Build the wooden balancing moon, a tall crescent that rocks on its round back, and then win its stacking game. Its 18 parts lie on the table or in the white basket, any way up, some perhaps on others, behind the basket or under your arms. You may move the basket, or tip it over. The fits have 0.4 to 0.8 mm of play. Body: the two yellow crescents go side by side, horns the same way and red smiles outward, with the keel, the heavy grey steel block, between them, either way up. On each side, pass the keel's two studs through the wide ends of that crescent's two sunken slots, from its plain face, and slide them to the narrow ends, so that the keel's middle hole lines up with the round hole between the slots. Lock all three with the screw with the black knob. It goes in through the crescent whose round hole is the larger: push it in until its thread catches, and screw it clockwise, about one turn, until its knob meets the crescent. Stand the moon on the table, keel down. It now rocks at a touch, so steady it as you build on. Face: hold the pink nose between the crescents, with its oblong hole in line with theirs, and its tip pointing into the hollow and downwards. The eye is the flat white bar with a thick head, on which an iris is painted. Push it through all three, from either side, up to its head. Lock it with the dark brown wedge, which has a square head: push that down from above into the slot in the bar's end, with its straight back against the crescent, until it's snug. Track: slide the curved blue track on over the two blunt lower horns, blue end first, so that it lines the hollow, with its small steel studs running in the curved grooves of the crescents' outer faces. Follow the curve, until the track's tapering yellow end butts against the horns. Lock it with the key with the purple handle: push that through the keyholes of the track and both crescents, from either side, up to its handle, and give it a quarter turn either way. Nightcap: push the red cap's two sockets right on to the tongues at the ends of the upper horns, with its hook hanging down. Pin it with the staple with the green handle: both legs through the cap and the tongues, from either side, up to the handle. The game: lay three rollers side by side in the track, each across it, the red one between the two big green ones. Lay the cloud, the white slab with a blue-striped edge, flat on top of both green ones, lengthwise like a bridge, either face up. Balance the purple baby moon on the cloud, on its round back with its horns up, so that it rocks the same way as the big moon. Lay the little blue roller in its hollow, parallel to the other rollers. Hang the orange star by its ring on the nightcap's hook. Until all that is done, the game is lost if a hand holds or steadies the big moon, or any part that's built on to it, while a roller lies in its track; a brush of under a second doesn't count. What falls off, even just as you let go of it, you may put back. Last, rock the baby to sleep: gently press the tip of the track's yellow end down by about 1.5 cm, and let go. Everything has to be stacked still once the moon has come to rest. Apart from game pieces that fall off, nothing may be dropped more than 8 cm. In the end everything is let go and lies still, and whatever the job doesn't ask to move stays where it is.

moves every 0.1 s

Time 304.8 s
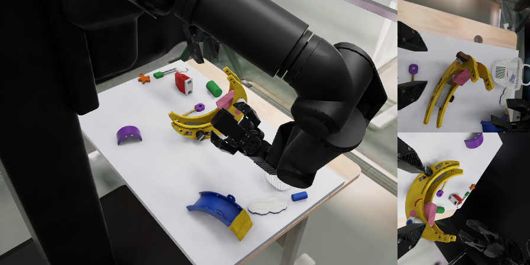C543 R519685461467537587562439550088e550592366 L507679520532586460429494430057e406603541

R502504476484504495507 L471503504500481499516
R501505477484503495505 L471503504500481499512
R501505477484503495506 L471504504500481500516
R501505478484503495505 L471504504500481499511
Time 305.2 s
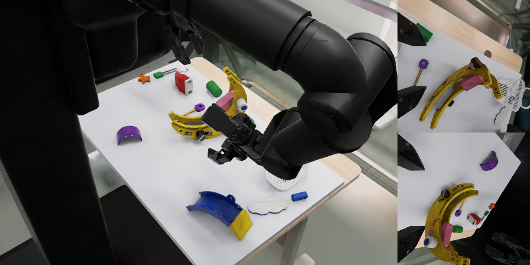C543 R518690449472561574559450563095e549582355 L497680522544585471451496413075e391601537

R500506477484503495506 L471504505501481499516
R500506478484503494505 L470505504501481500512
R499506477484503494506 L471504503500481500517
R498506478484502495500 L470504504500481499512
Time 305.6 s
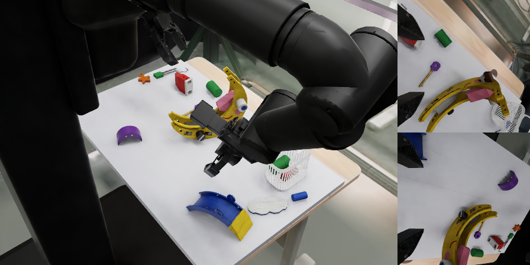C543 R516695437480581555557464574102e547577349 L486681525552585487478498403092e378600529

R498507477484502495506 L471504504500481499516
R499507478484502495505 L471505502500481499511e469504460
R497508477484502495500 L472504503500481499509e471505455
R496508479484502494500e500513505 L470505503500480499505
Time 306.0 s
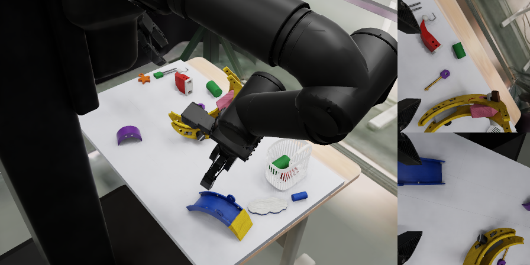C543 R515700425488594532556480580107e547577350 L476682527555583503506500400106e366601514

R495507481485502495500e500516508 L473504503500482499500
R494506486488502497500 L477504501499485499500
R496505489491501497500 L483502502500488500500
R499502496496500498500 L490501500500493500500
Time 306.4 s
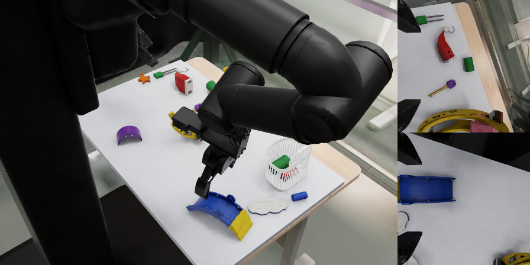C543 R513703417493599515557491582107e547583354 L468684528554583514525500403107e360600500

R499502497497500499500 L493501500500495499500
R501503495495501498500 L492501502500494499500
R500503496495501498500 L491501501500494500500
R499502497496501499500 L493500501500495500500
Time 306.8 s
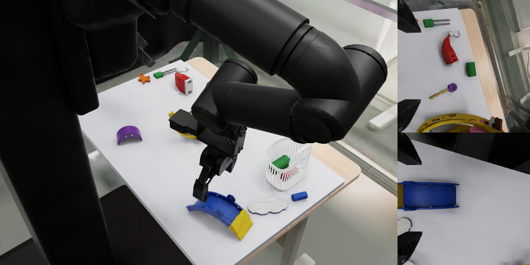C543 R513704414495600508557496582107e548586356 L465684528554582519533500406107e358600495

R500502496497501499500 L494500501500495500500
R500502497497500498500 L494501501500495499500
R500502496496500498500 L494501501500495499500
R500501500 L494501501500496500500
